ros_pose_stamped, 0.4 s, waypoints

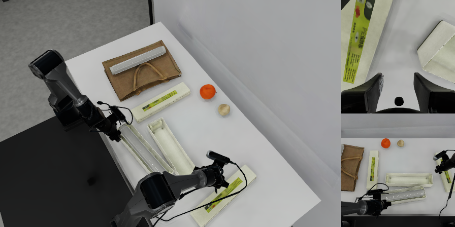R 388 -286 108, 22 17 -96, -51 86 3, 47. L 141 115 91, 26 5 -96, -14 99 1, 40. Camera 85 -472 1157, 26 44 -86, 86 -52 0
right_pose: {position: {x: 0.3877, y: -0.2857, z: 0.1082}, orientation: {x: -0.261, y: 0.955, z: 0.052, w: 0.131}}
right_gripper: {position: 0.0470}
left_pose: {position: {x: 0.1407, y: 0.1148, z: 0.0914}, orientation: {x: -0.070, y: 0.989, z: 0.015, w: 0.132}}
left_gripper: {position: 0.0399}

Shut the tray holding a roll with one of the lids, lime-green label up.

right_pose: {position: {x: 0.4225, y: -0.3582, z: 0.0833}, orientation: {x: -0.073, y: 0.987, z: 0.013, w: 0.141}}
right_gripper: {position: 0.0469}
left_pose: {position: {x: 0.1410, y: 0.1149, z: 0.0918}, orientation: {x: -0.071, y: 0.989, z: 0.014, w: 0.131}}
left_gripper: {position: 0.0396}
